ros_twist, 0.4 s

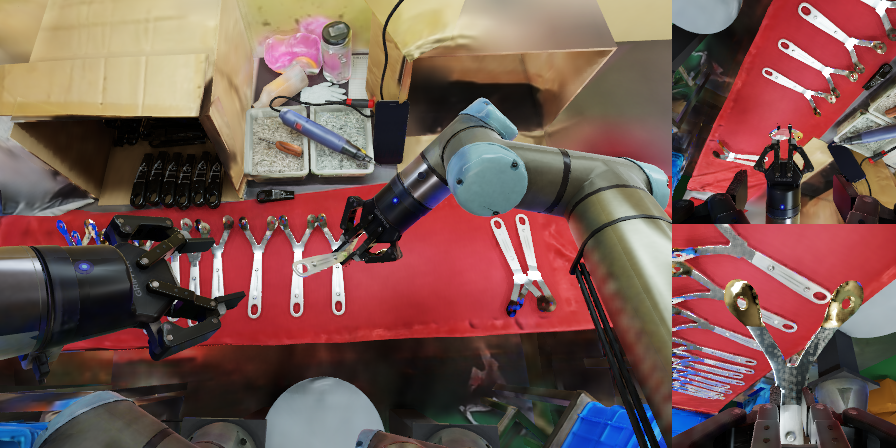R 360 -6 186, -42 63 -66, -82 -58 -4, 19. L 274 135 395, 33 -52 -78, 84 54 -1, 71. Camera 177 -1 788, 37 2 -93, 2 -100 -1

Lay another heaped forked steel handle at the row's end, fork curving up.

right_twist: {linear: {x: 0.027, y: -0.064, z: -0.168}, angular: {x: -0.29, y: -0.74, z: 0.79}}
right_gripper: {position: 0.000}
left_twist: {linear: {x: 0.000, y: 0.000, z: 0.000}, angular: {x: 0.00, y: 0.00, z: 0.00}}
left_gripper: {position: 0.070}
